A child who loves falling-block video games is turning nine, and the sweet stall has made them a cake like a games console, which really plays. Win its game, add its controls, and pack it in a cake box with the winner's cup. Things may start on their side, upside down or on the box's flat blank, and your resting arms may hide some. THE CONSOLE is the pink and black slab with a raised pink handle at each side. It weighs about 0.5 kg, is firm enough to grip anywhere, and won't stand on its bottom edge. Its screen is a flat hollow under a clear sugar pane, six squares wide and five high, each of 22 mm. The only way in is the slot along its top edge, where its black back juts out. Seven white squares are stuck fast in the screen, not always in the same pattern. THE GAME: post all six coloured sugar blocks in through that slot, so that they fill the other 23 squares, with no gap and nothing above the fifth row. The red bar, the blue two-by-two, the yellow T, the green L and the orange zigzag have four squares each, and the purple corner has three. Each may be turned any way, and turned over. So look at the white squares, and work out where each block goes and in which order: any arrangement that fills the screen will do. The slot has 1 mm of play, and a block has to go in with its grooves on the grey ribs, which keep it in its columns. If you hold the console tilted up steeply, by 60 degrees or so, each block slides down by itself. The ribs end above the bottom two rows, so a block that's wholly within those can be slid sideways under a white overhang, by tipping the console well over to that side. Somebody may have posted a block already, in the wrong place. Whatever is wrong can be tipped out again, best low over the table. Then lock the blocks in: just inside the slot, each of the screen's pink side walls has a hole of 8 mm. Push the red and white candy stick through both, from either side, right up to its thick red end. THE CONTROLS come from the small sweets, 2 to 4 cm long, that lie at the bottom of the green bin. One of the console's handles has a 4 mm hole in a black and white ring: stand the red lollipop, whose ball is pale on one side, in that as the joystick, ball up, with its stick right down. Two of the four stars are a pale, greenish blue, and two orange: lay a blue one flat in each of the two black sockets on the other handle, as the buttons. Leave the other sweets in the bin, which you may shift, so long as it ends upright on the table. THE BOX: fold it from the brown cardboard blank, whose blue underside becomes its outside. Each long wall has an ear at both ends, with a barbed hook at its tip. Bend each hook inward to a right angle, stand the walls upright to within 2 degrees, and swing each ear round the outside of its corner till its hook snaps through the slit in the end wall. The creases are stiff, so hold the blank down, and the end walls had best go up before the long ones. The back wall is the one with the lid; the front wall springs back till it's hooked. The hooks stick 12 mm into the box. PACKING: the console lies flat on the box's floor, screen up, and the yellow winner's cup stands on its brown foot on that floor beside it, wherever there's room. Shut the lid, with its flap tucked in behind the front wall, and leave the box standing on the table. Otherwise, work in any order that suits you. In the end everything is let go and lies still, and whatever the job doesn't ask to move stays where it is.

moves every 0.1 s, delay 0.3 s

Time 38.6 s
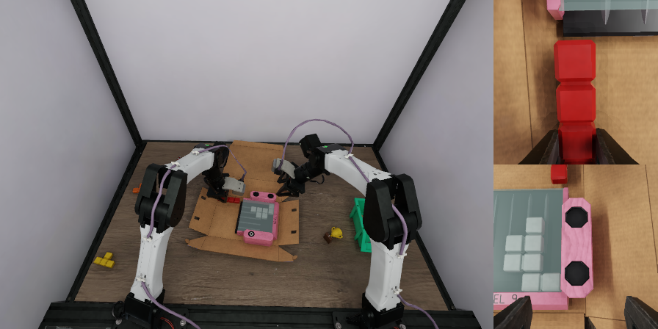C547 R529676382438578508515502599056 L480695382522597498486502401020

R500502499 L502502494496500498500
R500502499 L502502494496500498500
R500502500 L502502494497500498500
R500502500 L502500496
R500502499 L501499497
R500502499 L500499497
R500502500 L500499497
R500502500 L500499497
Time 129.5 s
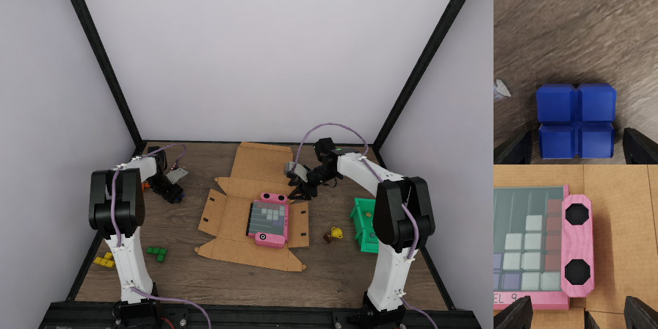C547 R539677380439578508515501599055 L430699386514597519582500443054

L500500500500500500490
L500500500500500500490
L500500500500500500495
L500500500500500500495
L501486499500501500495
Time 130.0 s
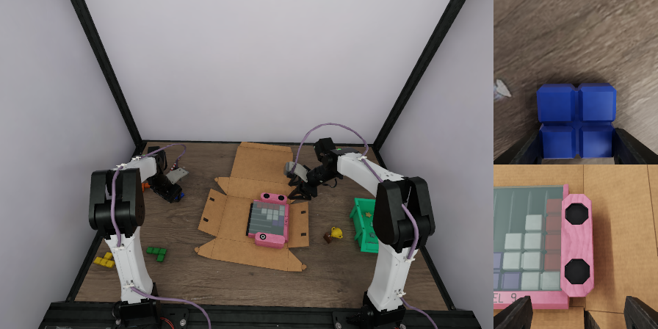C547 R539677380439578509515501599055 L430699386514597519582500443042

L501472499500501500505
L515458491500507500500
L528445484501513500500
L539447479503518500500
L544453476504521500500
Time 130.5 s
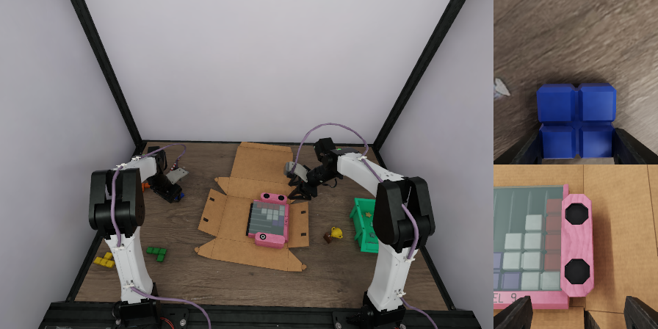C547 R539677380439578509515501599055 L430698386514597518582499443042

L542465475503521500500
L540478470500520500500
L539484467498520499500
L539484468499520499500
L540482469500521499500
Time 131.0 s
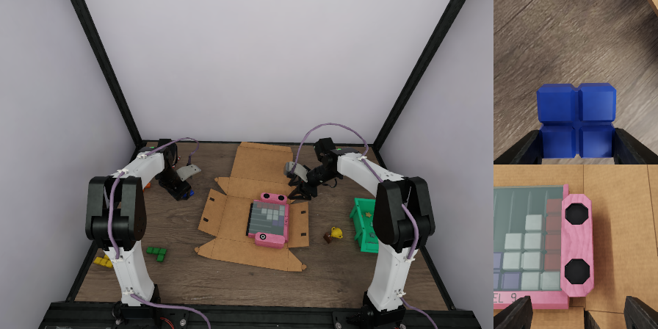C547 R539677380439578509515501599055 L444685379516597517570501428042

L541481470501523498500
L536483473501521498500
L536487474500523498500
L537491474500524498500
L540494474500527498500
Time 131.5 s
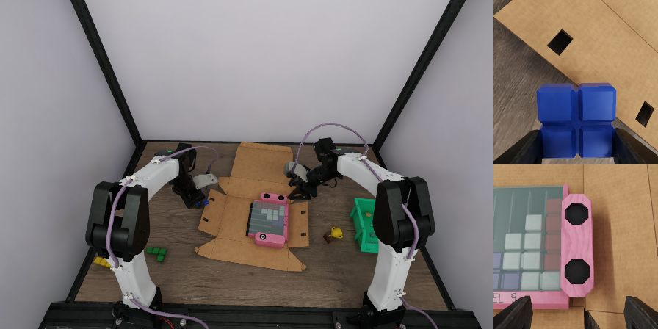C547 R539677380439578509515501599055 L458683369519598511551500414042

L541497474500529498500
L538498477500530498500
L535501479499530498500
L534507480498530498500
L535511481498530499500
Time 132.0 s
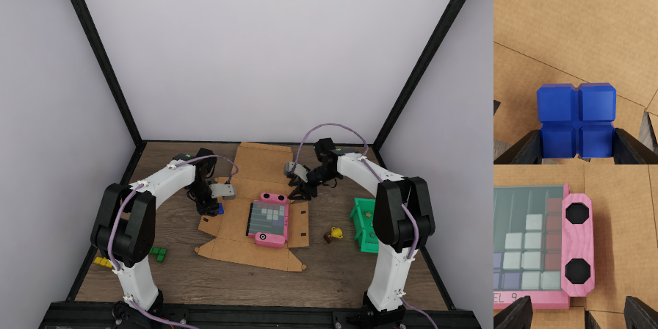C547 R539677380439579508515502599055 L473683362521598505524500403042

L529517487499523498500
L521518493500516497500
L514518499501510497500
L507514500501506497500
L510511499501505497500
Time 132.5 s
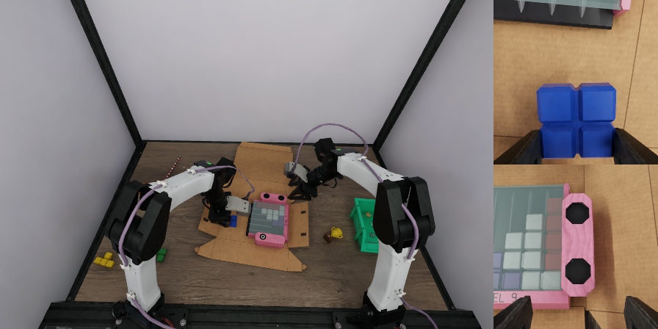C547 R539677380439579508515502599055 L485688354521598496492498400042

L513506499501504497500
L516505499501503497500
L513504498500503498500
L511503498
L510502498
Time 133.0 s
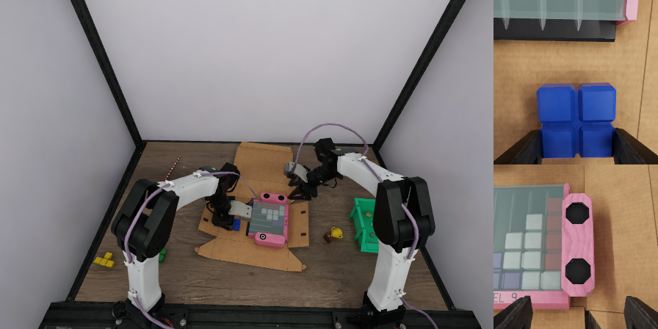C547 R539677380439579508515502599055 L487694354521598496488499401042

L511503498
L512503498
L511502498
L507500499
L505498500
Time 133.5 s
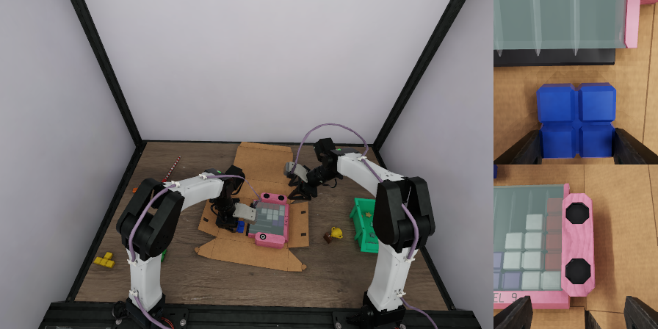C547 R539677380439579508515502599055 L490696354522598496485499401042

L504498501
L503498500
L503498500
L503497500
L503497500
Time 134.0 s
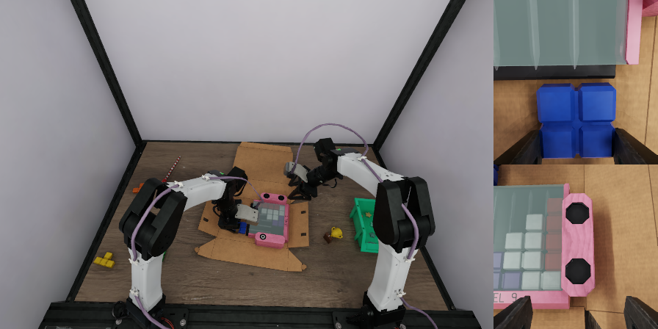C547 R539677380439579508515502599055 L492697354522598496485499401042

L503497500
L503497500
L503497500
L503497500
L503497500
L503498500
L502498500
L502497501
L502497501
L502497501
L501497501
L501498501
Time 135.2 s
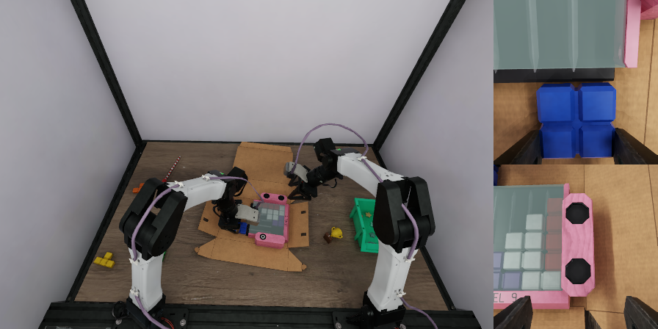C547 R539677380439579508515502599055 L492697353523597496485499401042

L501498501
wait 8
L505500498
L509500497
L510500496
L510500497
L508500498
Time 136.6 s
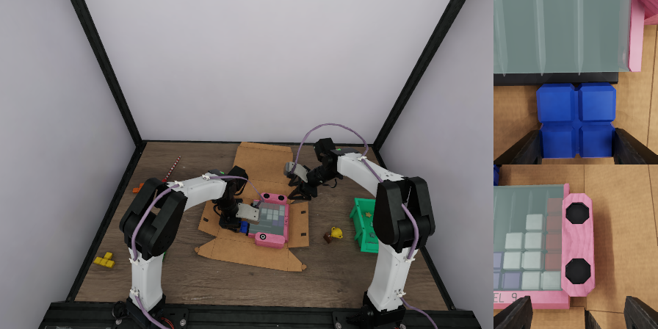C547 R539677380439579508515502599055 L493696354523597496485500401042

L508500499
L509500498
L510500498
L507499498
L504499500
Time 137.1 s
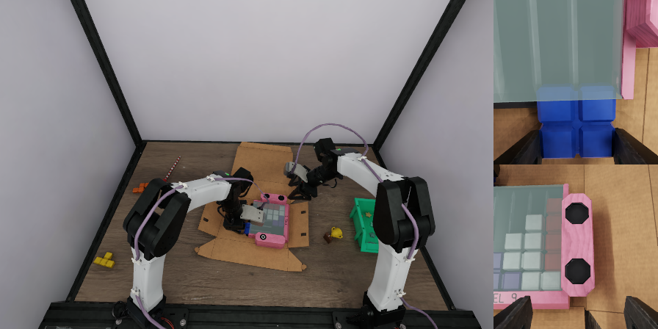C547 R539677380439579508515502599055 L497696352523597496485499401042

L503499501
L502499501
L502499501
L502500501
L502500501
L502499501
L502499501
L502499501
L502499501
L502499501
L502499501
L502499502
L502499502
L502500502
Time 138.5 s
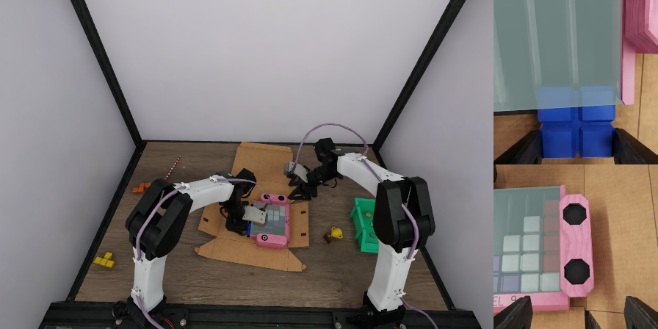C547 R539677380439579508515502599055 L498696351522597495485498401042

L501500502
L501500502
L501500502
L501500502
L501500502
L501500502
L501500502
L501500502
L501500502
L501500502501500499514
L501500502501500499513
L501500502501500499510
hold
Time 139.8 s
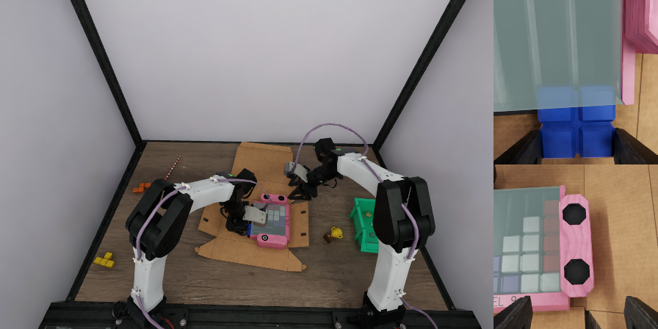C547 R539677380439579508515502599055 L498696351522597495485498401043

L498500498
L497501497
L485498497498499501500
L473496498498497501500
L468501497498496501500
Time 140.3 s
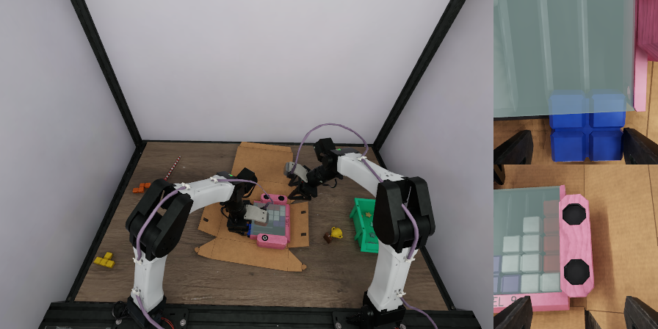C547 R539677380439579508515502599055 L500696353524597497486501401054

L464506496498496501500
L473504494499499501495
L484501494500501500495
L491497495501502499490
L492496495501502500490
L492496494500502500490
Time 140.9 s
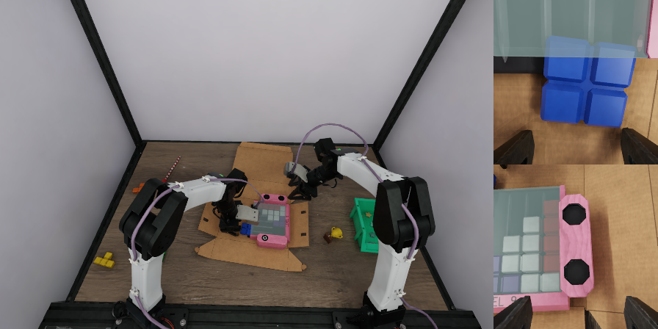C547 R539677380439579508515502599055 L492698353523597497492498400051

L491496493500502500490
L491496493500502500490
L491497493500502500490
L491497493500502500490
L491497493499502501490
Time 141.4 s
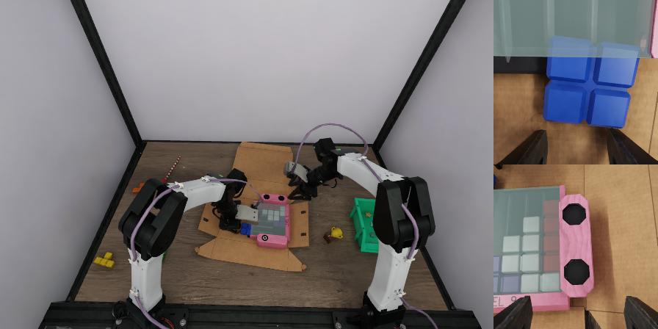C547 R539677380439579508515502599055 L492698354524597498492499400034

L491497493499502501490
L491497493499502501490
L491496493499502501491
L491496493499502501493
L491497493499502501495
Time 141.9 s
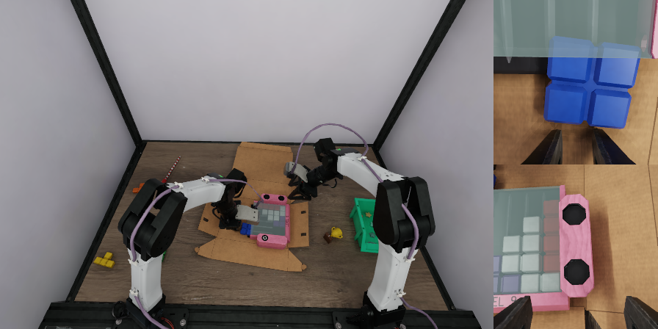C547 R539677380439579508515502599055 L493698354524597498492500400016

L491496493499502501495
L491497493
L491496493
L491496493
L491496493
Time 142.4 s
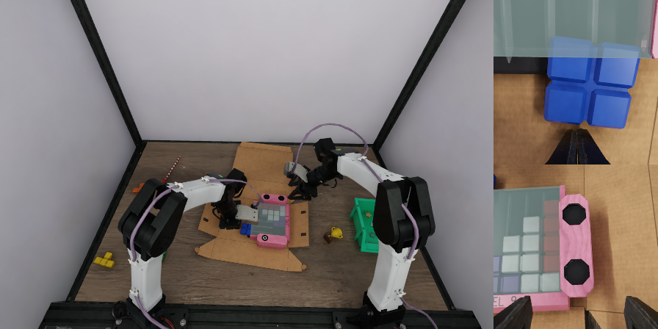C547 R539677380439579508515502599055 L493698354524597498492500400000

L498497491
L504498490499503501500
L509498489499503501500
L513498490
L510498492
L509497496
L508498498
L508499499
L505501498
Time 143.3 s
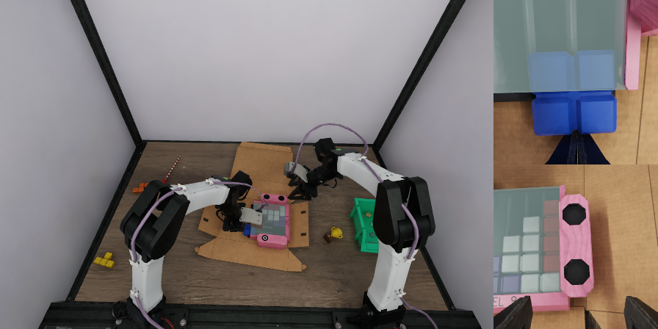C547 R539677380439579508515502599055 L496698351524597497488500401000

L504503497498499502500
L504504497498499502500
L506504497498499502500
L506504497498499502500
L504504498498499503500
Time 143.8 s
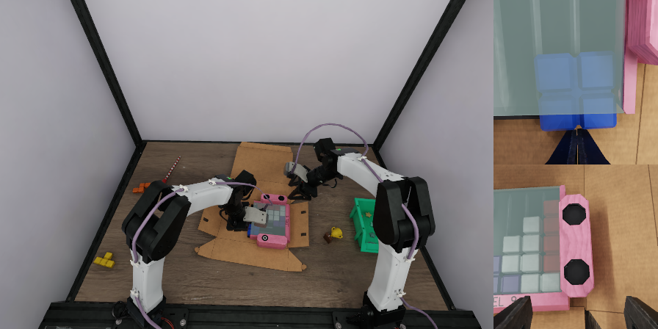C547 R539677380439579508515502599055 L500696351526597498488501401000

L500504498498499503500
L498504499498499503500
L497504498498499502500
L497504498498499502500
L497504498498499502500
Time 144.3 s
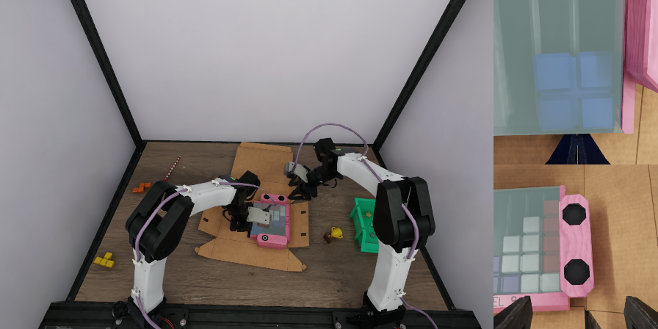C547 R539677380439579508515502599055 L502696351526597498488501401000

L497504498499499503500
L498504498499499502500
L498504498
L497504498
L497504498
L497504498
L498504498
L497504498
L498504498
L498504498
L498504498
L498504498
L497504498
L498503498
L498503499
L498502499
L498502499
L498502499
L498502499
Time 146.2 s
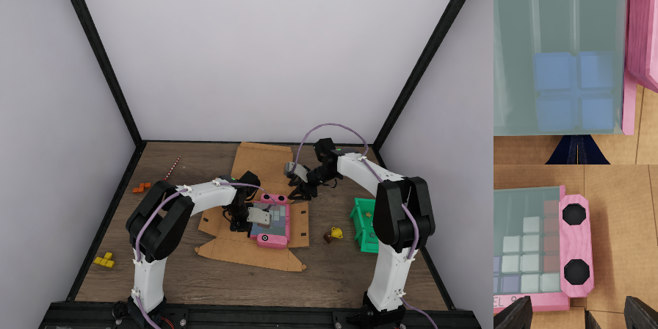C547 R539677380439579508515502599055 L502697351525597498489500401000

L498502499
L492489501499499502500
L486477502
L474461503499498501500
L464448504500498501500
L454450499501491500507
L451457492502485499507
L454473482501480500509
L453489475498476501506
L456497476497473502507
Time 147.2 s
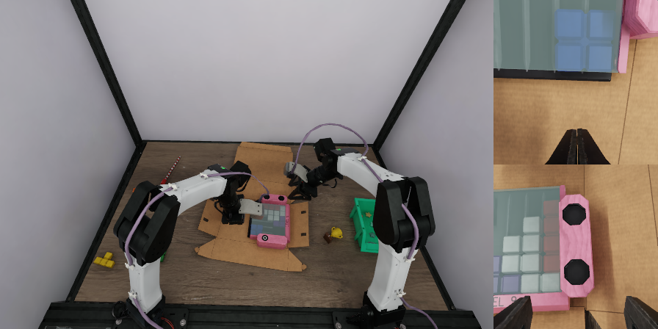C547 R539677380439579508515502599055 L494686353525597499496500400002

L456499480498472502505
L458497483500471501507
L459496485502470501505
L459496486502470501507
L460496487502470501500
